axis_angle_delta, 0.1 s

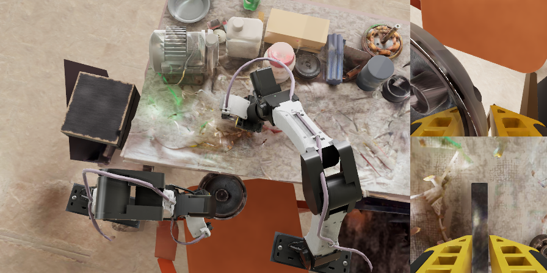R 330 -22 28, -1 41 -91, 100 3 1, 13. L 77 32 -79, 21 -34 -92, -48 78 -40, 18. Camera -1 5 1114, 23 5 -97, 23 -97 0

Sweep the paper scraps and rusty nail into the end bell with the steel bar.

right position: -1.2 -0.3 -2.7; rotation: -0.24 0.95 0.20 2.0; gripper: 0.0
left position: 0.0 0.0 0.0; rotation: 0.21 0.68 0.70 0.1; gripper: 0.0
